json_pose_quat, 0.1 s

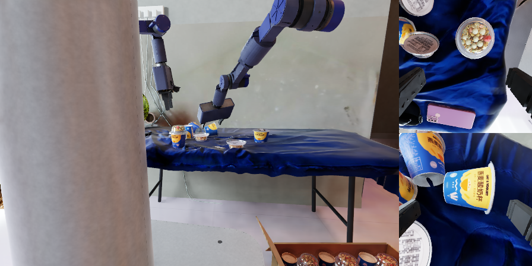R 609 -73 68, 71 25 -66, 46 -87 17, 81. L 422 76 165, 5 -14 -99, -99 -15 -3, 71. Camera -411 -202 217, 97 18 -18, 18 -98 0
{"right": {"position": [0.609, -0.073, 0.068], "rotation": [0.021, -0.876, -0.254, -0.409], "gripper": 0.081}, "left": {"position": [0.422, 0.076, 0.165], "rotation": [0.038, 0.755, -0.651, 0.065], "gripper": 0.071}}

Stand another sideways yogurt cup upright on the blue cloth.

{"right": {"position": [0.612, -0.073, 0.066], "rotation": [0.021, -0.877, -0.254, -0.408], "gripper": 0.082}, "left": {"gripper": 0.072}}
